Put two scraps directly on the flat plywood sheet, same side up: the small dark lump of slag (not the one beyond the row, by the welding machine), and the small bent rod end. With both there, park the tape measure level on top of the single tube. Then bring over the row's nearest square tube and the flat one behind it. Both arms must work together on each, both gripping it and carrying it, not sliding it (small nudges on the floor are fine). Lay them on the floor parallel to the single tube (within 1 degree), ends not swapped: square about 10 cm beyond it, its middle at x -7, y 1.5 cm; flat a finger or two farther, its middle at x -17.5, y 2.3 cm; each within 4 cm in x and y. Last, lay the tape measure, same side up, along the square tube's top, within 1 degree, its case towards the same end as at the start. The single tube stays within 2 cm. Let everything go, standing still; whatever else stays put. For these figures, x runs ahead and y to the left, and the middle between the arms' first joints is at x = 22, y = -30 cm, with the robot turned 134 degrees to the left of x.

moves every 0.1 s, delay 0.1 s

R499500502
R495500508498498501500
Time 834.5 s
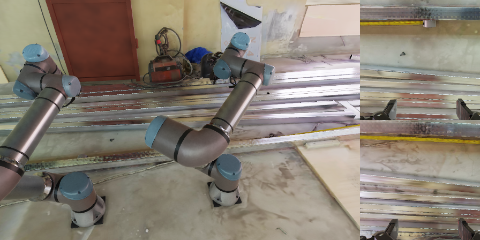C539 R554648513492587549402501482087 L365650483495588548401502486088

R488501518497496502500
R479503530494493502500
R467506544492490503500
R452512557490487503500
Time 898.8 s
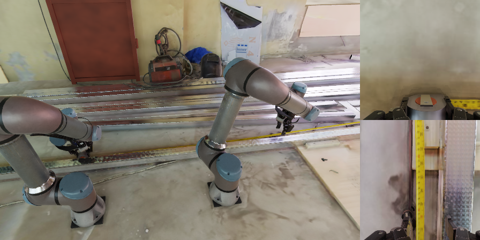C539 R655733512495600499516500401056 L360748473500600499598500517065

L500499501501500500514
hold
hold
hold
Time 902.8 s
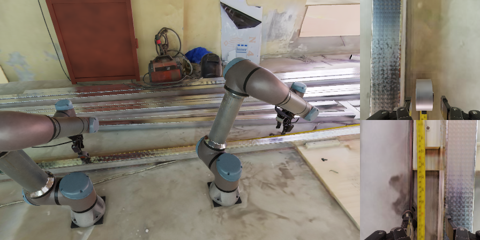C539 R655734513496600499516500401043 L360735472500600500484500599046

R499509509501501496484 L498514498
R499512506 L499514498
R499513503 L499513498
R499514501 L499512499
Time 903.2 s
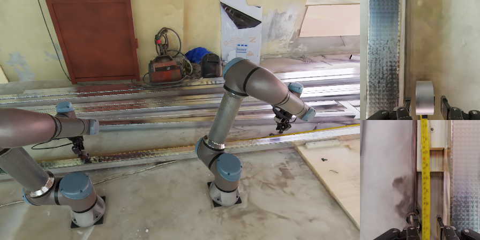C539 R655736515500600500515500401028 L360739472500600500485500599046

R499514501 L500511499
R500513500 L500510499
R500512500 L500509499
R500510500 L500508499
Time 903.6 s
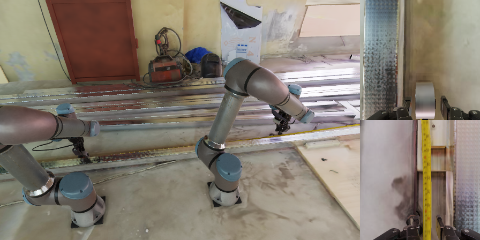C539 R655739515500600500515500401028 L360741472500600500485500599046

R500509500 L500507499
R500509500 L500507499
R499508500 L500507498
R499508500 L500506498
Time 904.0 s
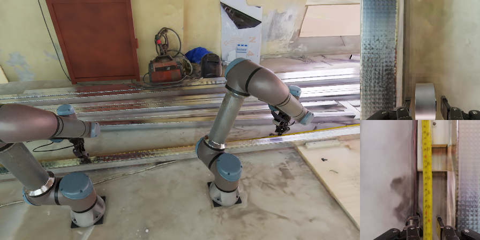C539 R655741515500600500515500401028 L360742472500600500485500599046

R499507500 L500506498
R499506500 L500505499
R500506499 L500505499
R500506499 L500504499
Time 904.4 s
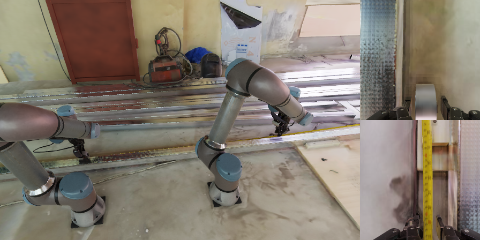C539 R655742515500600500515500401028 L360743472500600500485500599046

R500505499 L500504499
R500505499 L500504499
R500505499 L500504499
R500505500 L500504499
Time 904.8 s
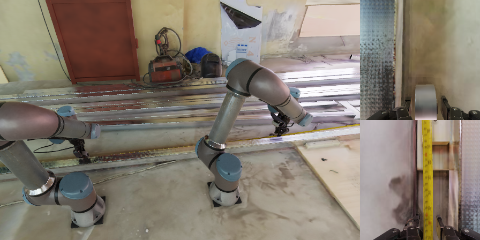C539 R655743515500600500515500401028 L360744472500600500485500599046

R500505500 L500504499
R500505500 L500504498
R500505499 L500504498
R500505499 L500504498
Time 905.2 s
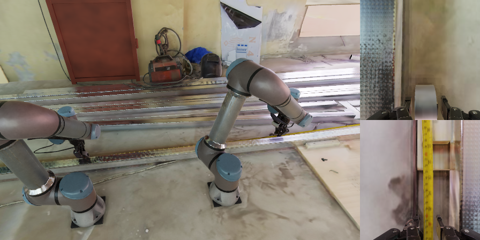C539 R655744515500600500515500401028 L360745472500600500485500599046

R500504499 L500503499
R500503499 L500502499
R500502499
hold
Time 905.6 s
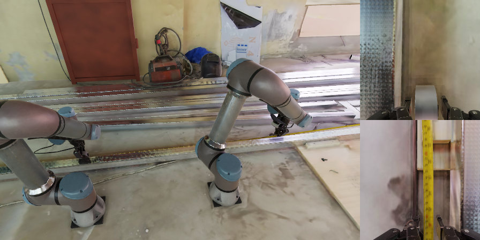C539 R655745515500600500515500401028 L360746472500600500484500599046

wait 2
R500501500500500500473 L500501499500499500460
R500500500500500500473 L500500500500499500460
R500500500500500500473 L500500500500499500460
hold
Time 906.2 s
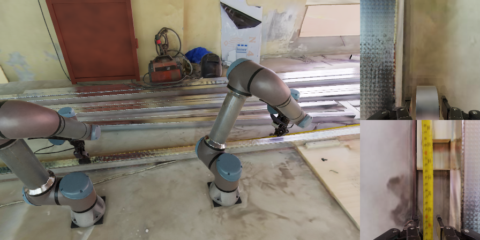C539 R655745515500600500515500401015 L360746472500600500484500599034

R500500500500500500485 L500500500500500500466
R500500500500500500487 L500500500500500500472
R500500500500500500488 L500500500500500500472
R500500500500500500488 L500500500500500500472
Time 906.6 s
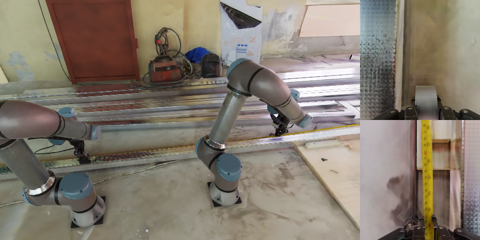C539 R654745515500600500515500401012 L360746472500600500483500599028

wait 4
R500494500 L500494500
R500489500 L500489500
R500477500 L500478500
R501467501 L500467502
R501456501 L500456502
R501448501 L500448501
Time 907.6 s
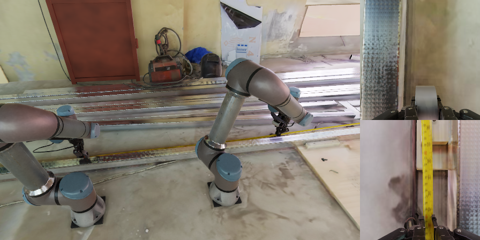C539 R654738515499600500515500401012 L359739472500600500483500599028

R500447501 L500448501
R500449501 L500450501
R500462501 L500463501
R500474501 L500475501
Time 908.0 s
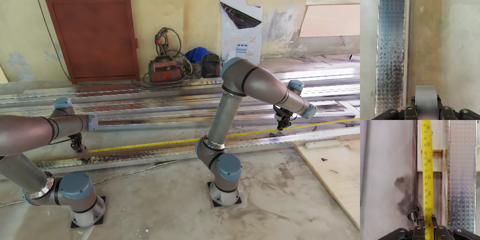C539 R654728515499600500515500401012 L360729472500600500483500599028

R500485501 L500485501
R500491501 L500492501
R500495501 L500495501
hold
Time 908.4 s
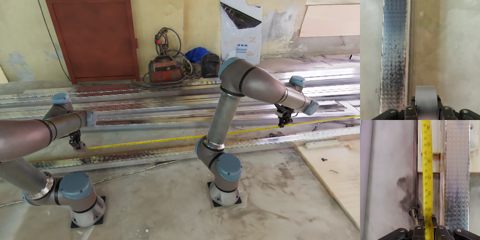C539 R654724515500600500515500401012 L360725472500600500483500599028

hold
R500502501 L500502500
R500503500 L500503500
R500503500 L500503500
R500503500 L500503499
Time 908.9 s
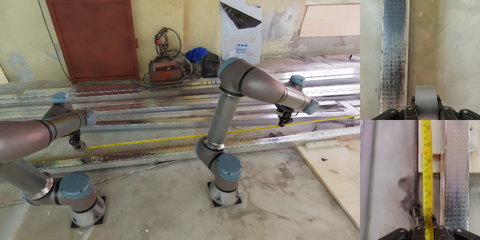C539 R655724515500600501515501401012 L360724472500600501483500599028

R500503499 L500503498
R500502499 L500502498
R500502499499500500492
hold
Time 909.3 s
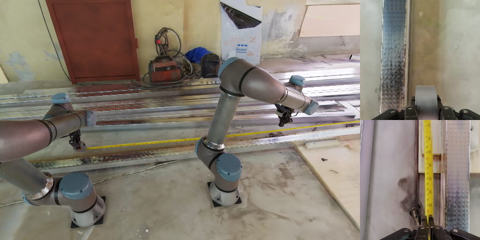C539 R655724515500600500515500401000 L360725472500600500483500599028

hold
L500500500
R500500500
hold
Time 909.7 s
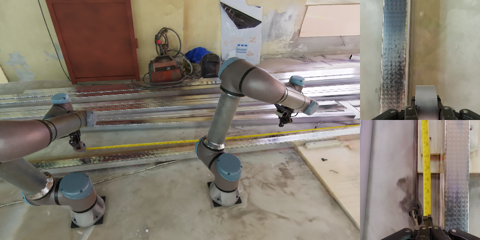C539 R655725515500600500515500401001 L360725472500600500483500599028

hold
R500502500500500500529
R500505500500500500529
R500511500500500501529
R500516500500500501529
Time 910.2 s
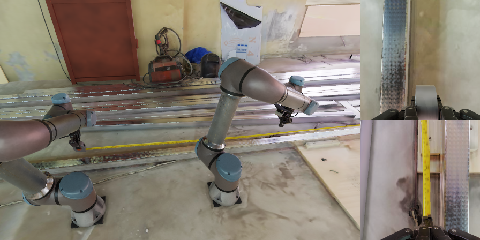C539 R655725515500600500515500401013 L360725472500600500483500599028

R500519499500500502517
R500520499
R500515499
R500514499
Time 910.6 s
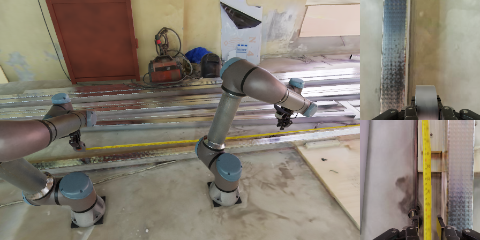C539 R655729515499600499515500401029 L360725472500600500483500599028

R500514499
R500514499
R500514499500500501500
R500513499
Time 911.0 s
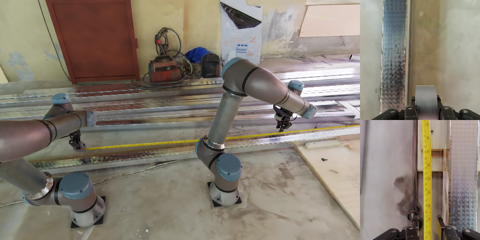C539 R654733515498600499515500401030 L360725472500600500483500599028

R500512499
R501511499
R501510499500500501500
R501509499
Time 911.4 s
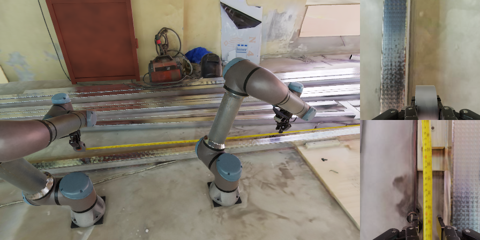C539 R655735515498600499515500401030 L360725472500600500483500599028

R500508499
R500507499
R500506499
R500506499
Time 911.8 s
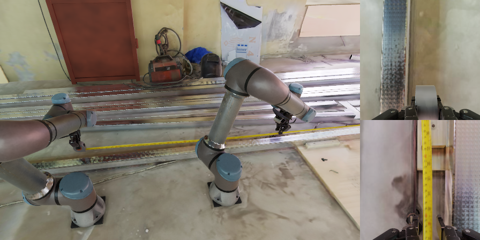C539 R655737515497600499515500401030 L360725472500600500483500599028

R500506499500500501500
R500505499
R500505499
R501505499
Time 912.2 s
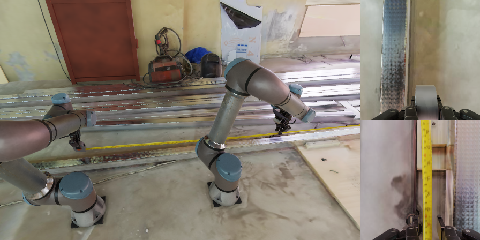C539 R654738515497600499515500401030 L360725472500600500483500599028

R501505499
R501505499
R501505499
R500505499
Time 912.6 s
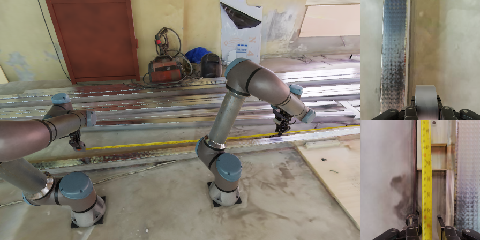C539 R655739515497600499515500401030 L360725472500600500483500599028

R500505499
R500505499
R500504499
R500503499
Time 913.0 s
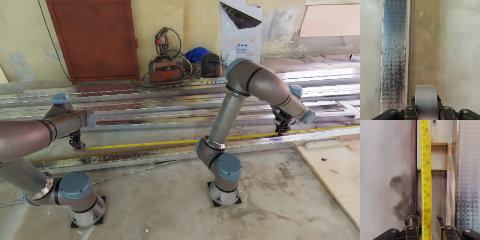C539 R655740515497600499515500401030 L360725472500600500483500599028

R500502499
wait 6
R500501500
R500502501
R500503501
R500503502
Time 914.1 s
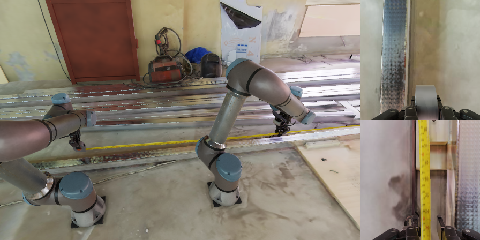C539 R655741515496600499515500401030 L360725472500600500483500599028

R500503502
R499503502
R499503503
R499503503
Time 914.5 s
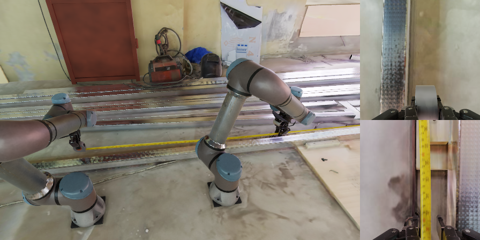C539 R655742515496600499515500401030 L360725472500600500483500599028

R499504503
R499504503
R499503502
R499502502
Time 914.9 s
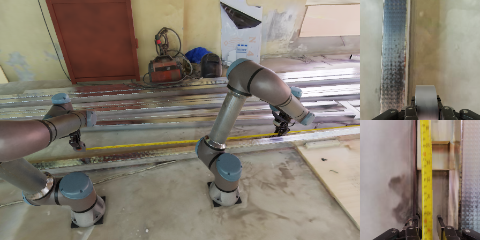C539 R655743515496600499515500401030 L360725472500600500483500599028

hold
hold
R499500501500500501471
R500500500500500501471
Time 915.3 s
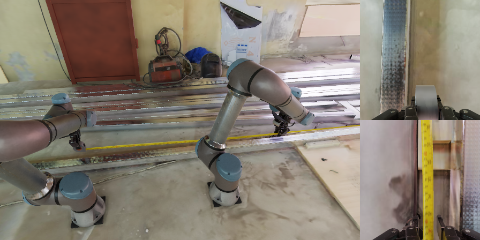C539 R654743516496600499515500401030 L360725472500600500483500599028

R500500500500500501471
hold
R501499500500500500483
R501499500500500500486
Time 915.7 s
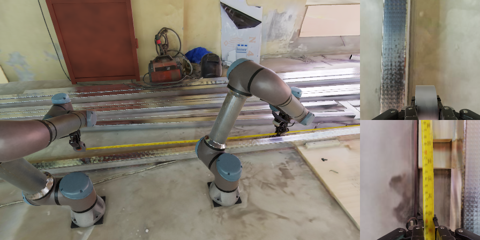C539 R654743516495600499515500401014 L360725472500600500483500599028

R501499500500500500486
R501500500500500500487
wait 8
R501495500
R501490500501500499490
R501484500501500498490 L500500500500500499490
R501479500
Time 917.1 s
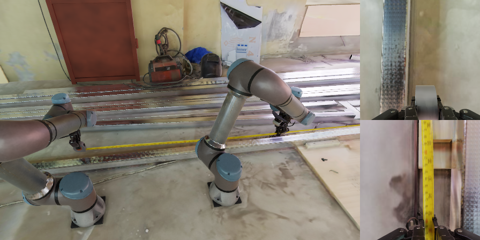C539 R654742516495600499516500401013 L360725472500600500483500599028

R501477500501500497490 L500499500500500498490
R501481500
R501482500
R501483500 L500499501501500498490
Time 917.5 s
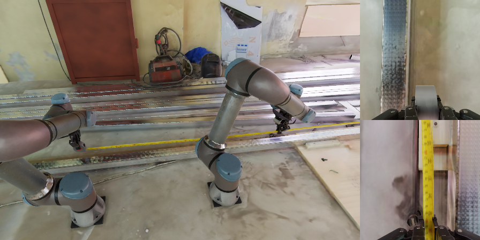C539 R655737516497600500516500401013 L360725471502600500483500599028

R500483500500500498490
R500483500 L500499500
R500484500
R500485501
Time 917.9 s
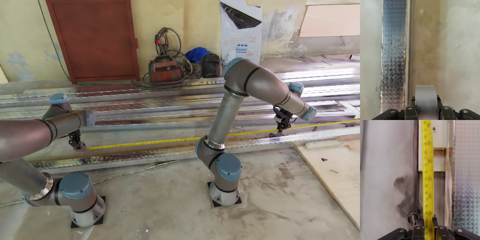C539 R655733515498600500516500401013 L360725472503600501483500599028

R500487501500500498490 L500499500500500499490
R500488501
R500489501
R500490501
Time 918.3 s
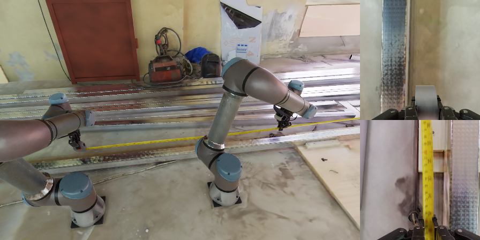C539 R655731516499600500516500401013 L360725472504600501483500599028

R500491501
R500491501
R500492501
R500493501 L500501500500500499490
